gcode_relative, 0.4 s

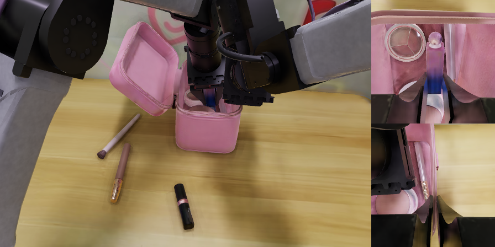R 385 -78 105, 82 -3 -57, -4 -100 0, 5. L 444 -25 45, 41 -12 -90, 3 -99 15, 19. Camera -92 -4 458, 74 4 -67, 7 -100 1

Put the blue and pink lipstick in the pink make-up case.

T1 G91 G1 X0.0 Y0.0 Z0.0 A0.0 B0.0 C0.0 S0.0
T2 G91 G1 X-0.4 Y0.1 Z-0.7 A0.0 B0.2 C0.1 S0.0
